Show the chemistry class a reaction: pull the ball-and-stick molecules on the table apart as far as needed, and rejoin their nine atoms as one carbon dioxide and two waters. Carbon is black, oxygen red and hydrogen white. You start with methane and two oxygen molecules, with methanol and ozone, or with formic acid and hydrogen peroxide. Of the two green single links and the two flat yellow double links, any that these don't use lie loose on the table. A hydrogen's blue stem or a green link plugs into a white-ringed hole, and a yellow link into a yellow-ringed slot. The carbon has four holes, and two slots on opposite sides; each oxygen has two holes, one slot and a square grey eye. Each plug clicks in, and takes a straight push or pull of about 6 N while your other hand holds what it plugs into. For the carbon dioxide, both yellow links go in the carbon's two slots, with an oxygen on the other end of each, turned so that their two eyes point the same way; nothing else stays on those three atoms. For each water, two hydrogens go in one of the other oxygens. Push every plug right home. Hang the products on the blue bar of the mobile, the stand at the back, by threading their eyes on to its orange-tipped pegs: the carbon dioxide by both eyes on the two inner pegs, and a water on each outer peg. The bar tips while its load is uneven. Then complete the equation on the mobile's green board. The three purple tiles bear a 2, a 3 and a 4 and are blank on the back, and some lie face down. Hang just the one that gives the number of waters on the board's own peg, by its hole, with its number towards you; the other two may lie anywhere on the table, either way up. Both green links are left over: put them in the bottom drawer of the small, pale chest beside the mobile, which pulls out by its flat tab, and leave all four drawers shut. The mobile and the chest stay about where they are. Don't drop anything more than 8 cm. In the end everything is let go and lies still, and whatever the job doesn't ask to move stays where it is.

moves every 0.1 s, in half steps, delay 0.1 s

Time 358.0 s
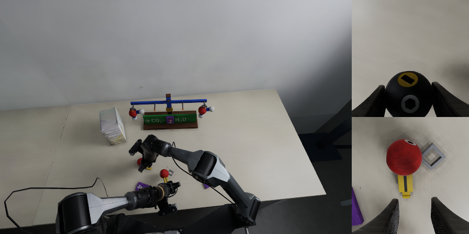C556 R460734336486599497550510586035 L482736306526590535410536474049

R487500489 L504496504
R489498489 L504496502
R491496491 L504494502
R491496491 L504494502
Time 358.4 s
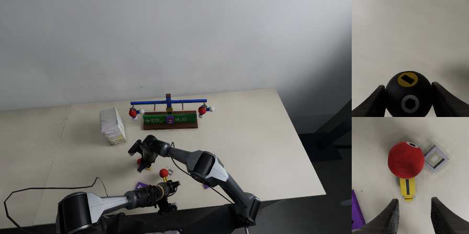C556 R459735335486599496551511586035 L482736307527590535411537473049

R491496491 L504494500
R490496493 L504494502
R494498496 L504494502
L504494502
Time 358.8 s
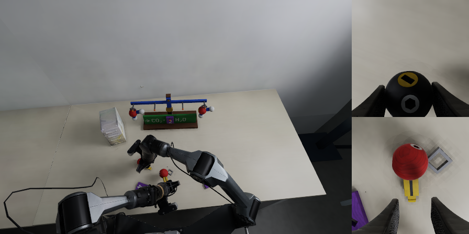C556 R458735335485599495551512585035 L481736307527590534411537472049

L504496500
L504496500
L504496500
L504496500
L502496500
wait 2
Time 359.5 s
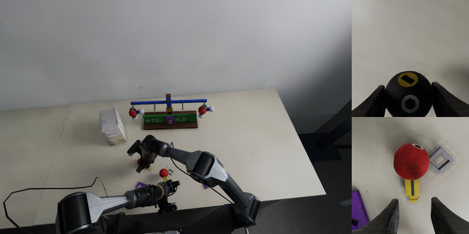C556 R458735334485599495551512585035 L482736307527590535411537472049

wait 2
R496516500
R492530499
R492538497
R492532499
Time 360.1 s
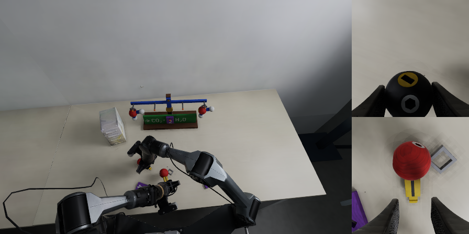C556 R458737334486599494551512585035 L482736307527590535411538472049

R492526501
R494524502
R496526500
R496526500
